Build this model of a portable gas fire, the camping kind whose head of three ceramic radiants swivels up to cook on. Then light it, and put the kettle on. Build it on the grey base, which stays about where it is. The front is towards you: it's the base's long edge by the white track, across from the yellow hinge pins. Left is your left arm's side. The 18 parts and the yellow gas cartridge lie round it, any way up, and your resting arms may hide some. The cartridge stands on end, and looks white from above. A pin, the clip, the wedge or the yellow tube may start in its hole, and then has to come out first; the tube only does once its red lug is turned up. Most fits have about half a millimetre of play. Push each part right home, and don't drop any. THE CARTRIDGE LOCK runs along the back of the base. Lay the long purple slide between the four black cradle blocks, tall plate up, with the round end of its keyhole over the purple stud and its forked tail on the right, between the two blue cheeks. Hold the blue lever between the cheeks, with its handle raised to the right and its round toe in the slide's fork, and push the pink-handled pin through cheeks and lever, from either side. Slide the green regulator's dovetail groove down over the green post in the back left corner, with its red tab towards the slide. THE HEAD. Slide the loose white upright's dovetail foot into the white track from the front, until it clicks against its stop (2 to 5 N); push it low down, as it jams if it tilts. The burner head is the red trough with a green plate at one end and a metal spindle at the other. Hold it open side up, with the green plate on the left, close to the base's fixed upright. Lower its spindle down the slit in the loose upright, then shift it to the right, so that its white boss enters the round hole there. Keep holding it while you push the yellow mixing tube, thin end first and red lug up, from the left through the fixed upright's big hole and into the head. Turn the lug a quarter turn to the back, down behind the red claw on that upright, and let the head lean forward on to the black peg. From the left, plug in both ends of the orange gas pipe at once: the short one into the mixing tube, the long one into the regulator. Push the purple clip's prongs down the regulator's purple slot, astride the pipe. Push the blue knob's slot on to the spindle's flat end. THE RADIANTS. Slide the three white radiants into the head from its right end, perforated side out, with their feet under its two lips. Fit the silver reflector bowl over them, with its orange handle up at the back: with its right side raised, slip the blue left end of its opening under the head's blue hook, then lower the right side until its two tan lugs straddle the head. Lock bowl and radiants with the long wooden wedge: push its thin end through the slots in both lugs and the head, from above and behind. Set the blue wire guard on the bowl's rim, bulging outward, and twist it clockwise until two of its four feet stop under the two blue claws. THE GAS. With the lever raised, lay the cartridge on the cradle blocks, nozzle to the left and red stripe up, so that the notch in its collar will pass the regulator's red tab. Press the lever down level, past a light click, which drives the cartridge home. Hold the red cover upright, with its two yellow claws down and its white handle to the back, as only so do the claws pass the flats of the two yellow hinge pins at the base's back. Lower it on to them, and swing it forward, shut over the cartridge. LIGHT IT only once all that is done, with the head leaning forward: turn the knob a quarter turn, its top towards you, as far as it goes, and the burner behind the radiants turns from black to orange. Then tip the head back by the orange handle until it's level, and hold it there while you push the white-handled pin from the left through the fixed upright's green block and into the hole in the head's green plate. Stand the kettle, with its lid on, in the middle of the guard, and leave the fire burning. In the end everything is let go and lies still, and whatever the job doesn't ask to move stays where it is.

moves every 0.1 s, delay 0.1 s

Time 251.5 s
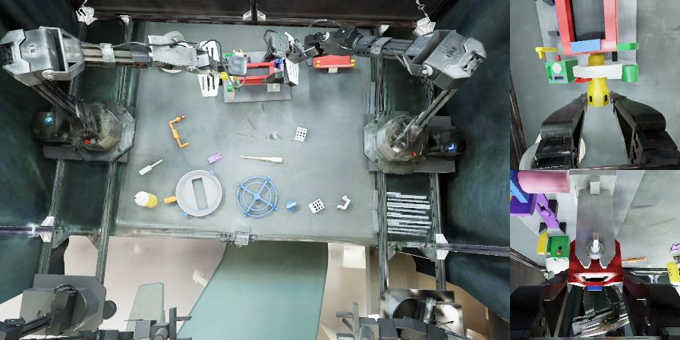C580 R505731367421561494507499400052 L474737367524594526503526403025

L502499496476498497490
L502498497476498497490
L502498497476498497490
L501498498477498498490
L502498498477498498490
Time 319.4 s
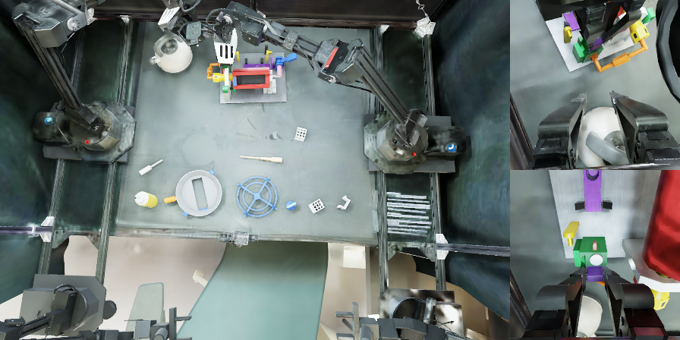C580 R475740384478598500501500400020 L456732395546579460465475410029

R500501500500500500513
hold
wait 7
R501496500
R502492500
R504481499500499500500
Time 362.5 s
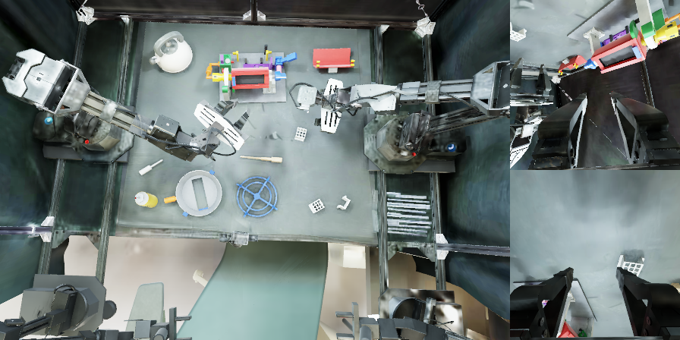C580 R548742338472595516481511402053 L494712334547556568424487564029

R496504486489510483500 L491512488508517512500
R492504484490508484500 L492513488507518512500
R489503481491506485500 L493514489508518512500
R484502479494500489500 L494515489508517512500
R481502478496496493500 L494516488508517512500
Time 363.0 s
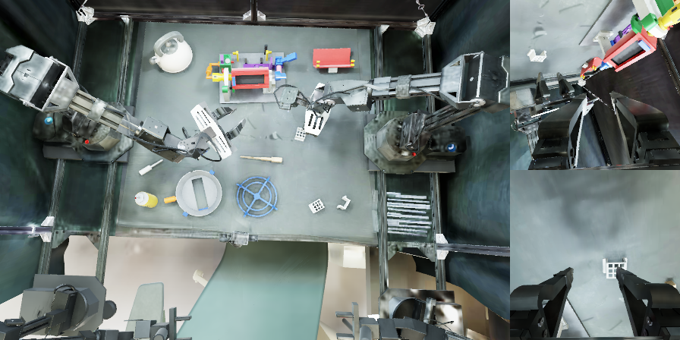C580 R544744332496600503469502405053 L492714328556557560446471579029

R484502482498495496500 L498520485507516511500
R487501487499496498500 L501524483506514510500
R493500493 L508530481505509508500
R496500497 L513538480505506507500
R498499498 L513532485503503505500
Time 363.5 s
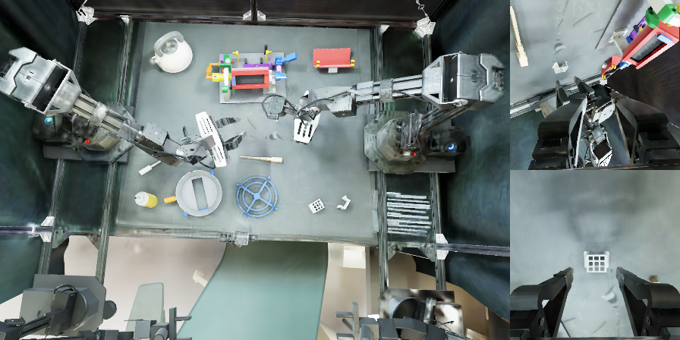C580 R539744326500600501473501404053 L493720322561559553464461585029

L519528488502502503500
L525528490
L526528491
L528527495
L529525499
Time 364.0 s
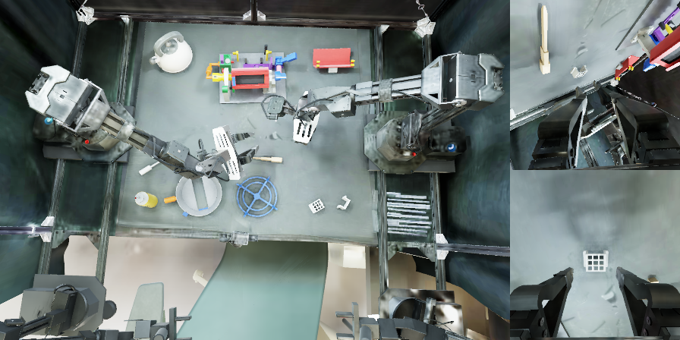C580 R538744326500600501473501404053 L504731314562559552469458585029

L527523503
L518518504
L514514503
L513513503
L512513504
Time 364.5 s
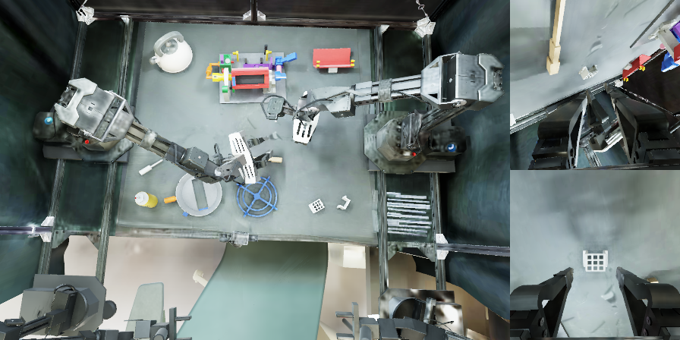C580 R538744326500600500474501404053 L514737313562559552468459585029

L510512505
L508510505
L507510505
L504509505
L503509504
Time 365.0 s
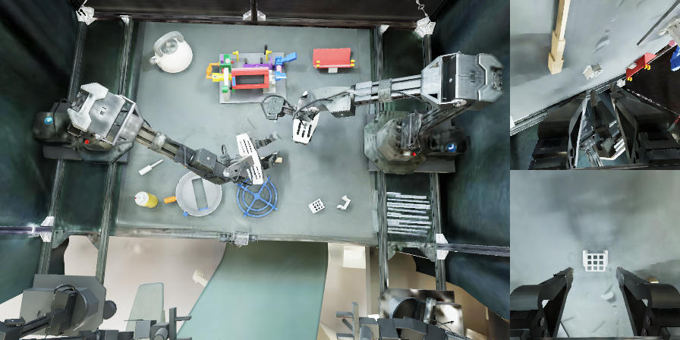C580 R538744326500600500474501404053 L519739313562559552468458585029

L504509504
L505509505
L503508505
L500507504
L498506504
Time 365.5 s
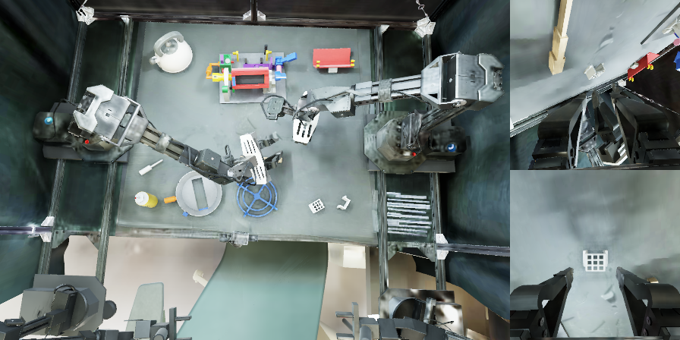C580 R538744326500600500474501404053 L521740313562559552468458585029

L497507504
L498507504
L497507504
L498505503
L499503502
L498503502
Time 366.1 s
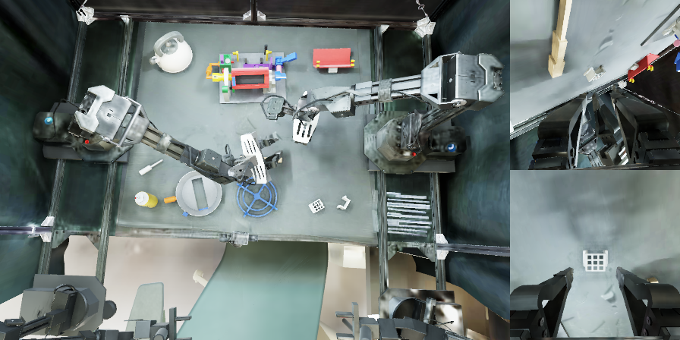C580 R538744326500600500474501404053 L521741314561560552469457585029

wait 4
R501503500
R500505500
R501511500
R503516501
R505517500
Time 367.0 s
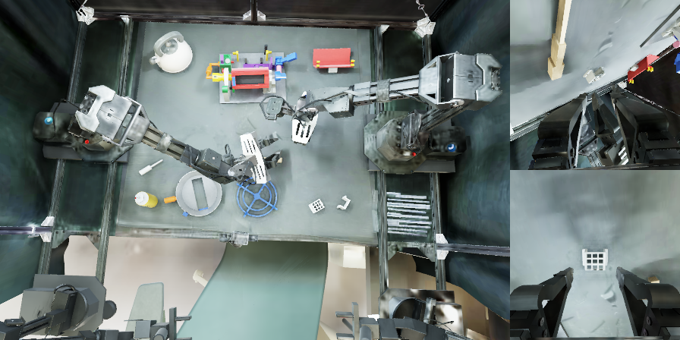C580 R537746326499600501474500404053 L521742314561560553469457585029

R506517500
R506515500
R506513500
R506511500499501499494
R506511500499501499494
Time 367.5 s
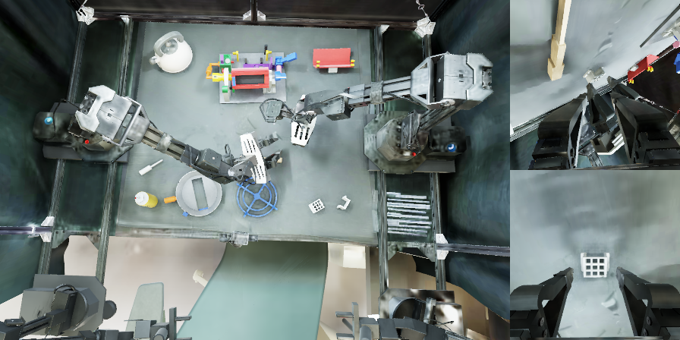C580 R537751326499600500474500403052 L521742314561560553469457585029

R506511501
R506510501
R506508501
R506505501
R506504501
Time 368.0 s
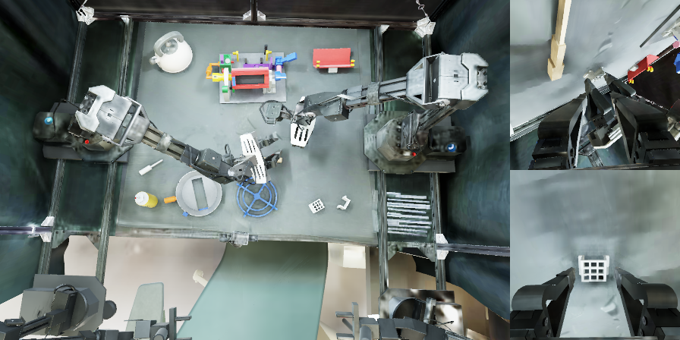C580 R537753326499600500474500403048 L521742314561560553469457585029

R507504501
R507504501
R506503501
R504502502
R503502501
R502501502
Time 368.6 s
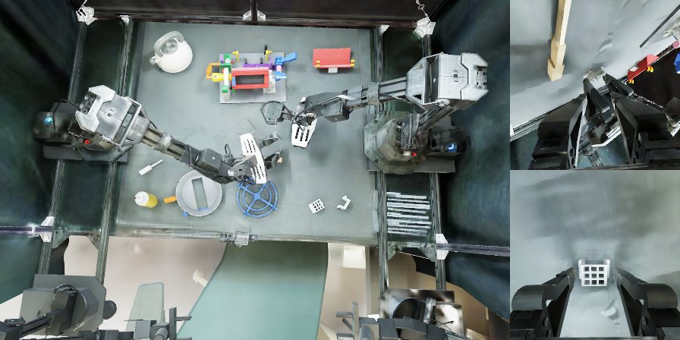C580 R538754325500600500474500404048 L521742314561560553469457585029

hold
hold
hold
hold
R500500500500499500460
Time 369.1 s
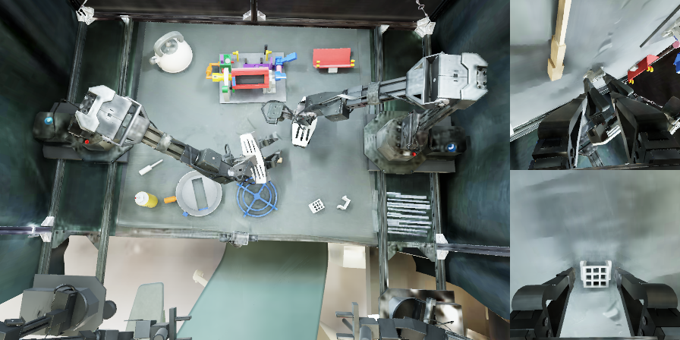C580 R539754326500600500473500404048 L521742314560560553469457585029

R500500500500499500460
R500500500500500500466
R500500500500500500470
R500500500500500500470
R500500500500500500470
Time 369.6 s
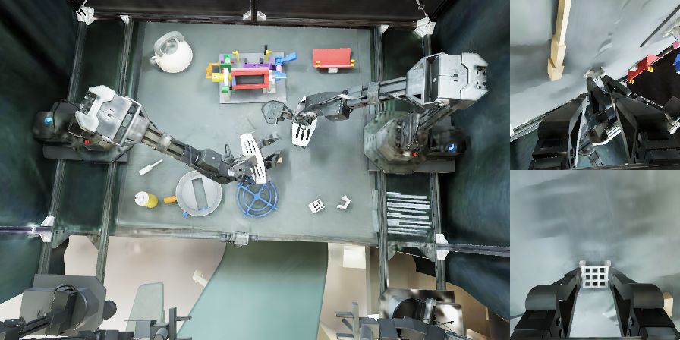C580 R539754326500600500474500403031 L521742314560560553469457585029

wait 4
R500499500502500500490 L496498499498499500500
R499499501504499500490 L491497499497498499500
R497495504508497499490 L481490498492496498500
R495492507511495499490 L473481496488494496500
R491485513514494499490 L467477495485493496500
R485478516516493500490 L464477497484492496500
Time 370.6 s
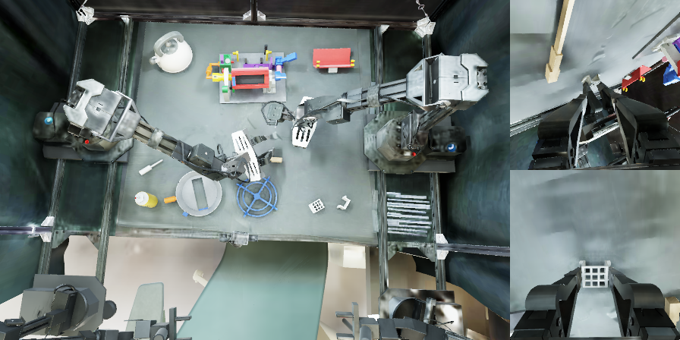C580 R539753328502600509476509403031 L513740316557564551462465586029

R486481511512494501490 L474484496488495497500
R483477515513494501490 L475484499488495496500
R480471520515494502490 L472484502486494497500
R482474516512496502490 L478486502488495497500
R482473518512495502490 L480487507488494497500
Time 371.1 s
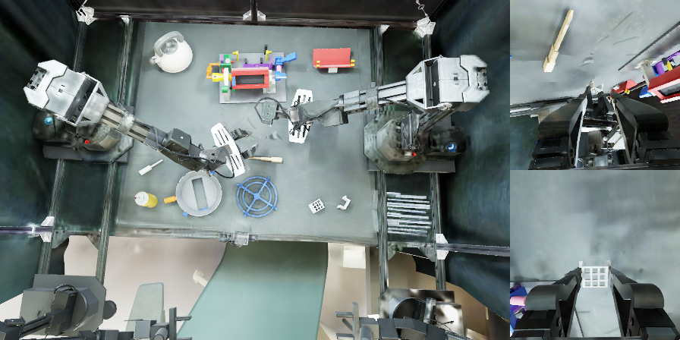C580 R536746336504596529484529406031 L501733316555571543453484587029

R479470522513495502490 L479487511486492497500
R480472520512495502490 L481487510487493497500
R480472522513495502490 L482487512487493497500
R479471526515494501490 L480487514485493497500
R482477521512495501490 L485490512488494498500
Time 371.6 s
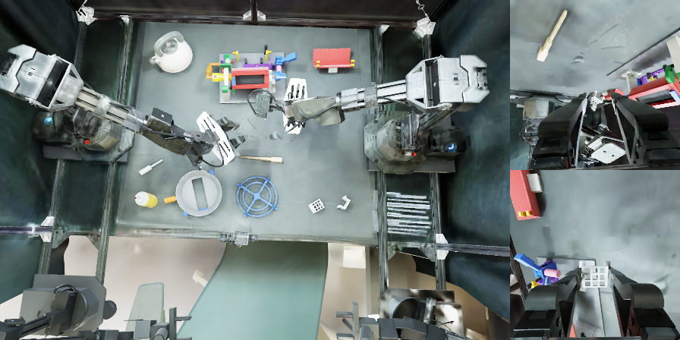C580 R530736346502589546491546412031 L492727321554577535444502583029

R483480523513495501490 L486489516487493497500
R482480527516495501490 L484489519485492497500
R481483527517494500490 L484486525482490496500
R482487525516495501490 L485486527481490496500
R484492519512496501490 L488487528480490496500
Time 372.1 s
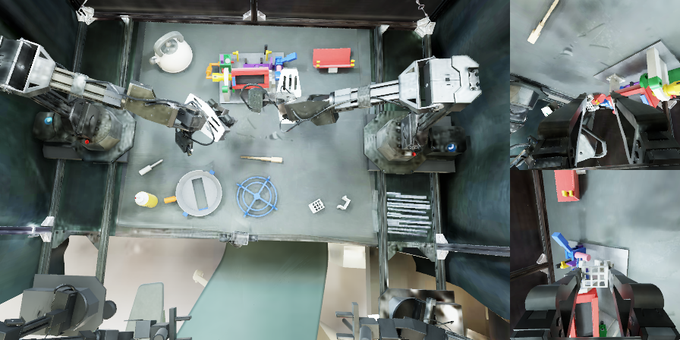C580 R525730356500577563500563423031 L485721331553581525435521573029

R484494513509497502490 L490489529480489496500
R486495508506499503490 L493490530480488496500
R487494504503500503490 L495491529479489495500
R490493502502500503490 L500491529479489495500
R492493501501501503490 L503490531479488494500
